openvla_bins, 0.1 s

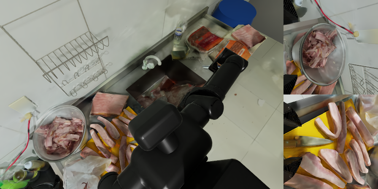R 88 246 927, -68 51 54, -22 -83 51, 64. L -418 366 638, -29 -42 86, 93 -33 15, 105. Camera 1033, 0 -46 -89

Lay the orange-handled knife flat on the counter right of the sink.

128 128 128 128 128 128 150 128 128 128 128 128 128 255
